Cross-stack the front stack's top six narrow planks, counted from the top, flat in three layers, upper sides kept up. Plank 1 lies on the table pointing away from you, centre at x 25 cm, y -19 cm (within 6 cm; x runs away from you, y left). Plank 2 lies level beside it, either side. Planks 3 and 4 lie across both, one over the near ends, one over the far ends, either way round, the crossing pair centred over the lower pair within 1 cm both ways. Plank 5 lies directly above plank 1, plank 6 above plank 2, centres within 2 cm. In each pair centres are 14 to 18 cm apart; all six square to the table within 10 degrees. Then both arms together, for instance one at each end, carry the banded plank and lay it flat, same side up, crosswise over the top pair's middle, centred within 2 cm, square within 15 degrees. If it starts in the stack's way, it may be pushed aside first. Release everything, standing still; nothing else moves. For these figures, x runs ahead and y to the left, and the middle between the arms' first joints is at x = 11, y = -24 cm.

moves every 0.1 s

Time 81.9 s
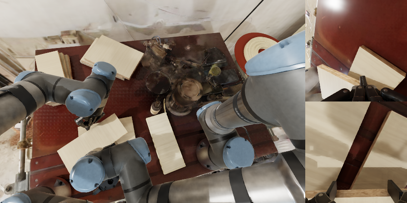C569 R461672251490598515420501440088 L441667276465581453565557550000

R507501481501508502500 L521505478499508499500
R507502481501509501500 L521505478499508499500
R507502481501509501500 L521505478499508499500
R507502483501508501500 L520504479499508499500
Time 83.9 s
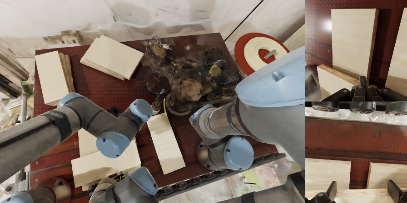C569 R471677227494598518405500468088 L461672258451581467577557526000

R508504485501508500500 L518505477499508499500
R507507487501507500500 L516508479499507499500
R505510489501506500500 L513511481499505500500
R503511493501504500500 L509512485499503500500
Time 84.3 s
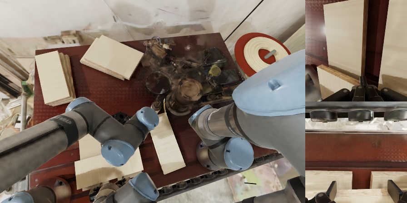C569 R474679223496598518403501474088 L465674254450581470579557521000

R502512497 L506513488
R501510500 L504511491
R500508501 L502509493
R500505501 L502506495
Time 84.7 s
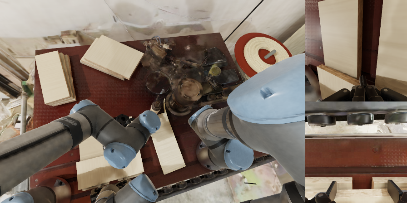C569 R474681221496598518403501476088 L466676253449581471579557520000

R500503501 L501504496
R500501499 L501502498
R500500498 L500501500
R500499496 L500500502
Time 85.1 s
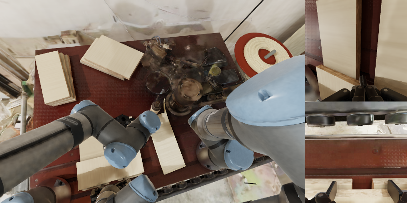C569 R474681221496598518403501476088 L466677253449581471579557520000

R501499495 L499499504
R501495495 L499495504
R501491494 L499491505
R500485495 L499486504
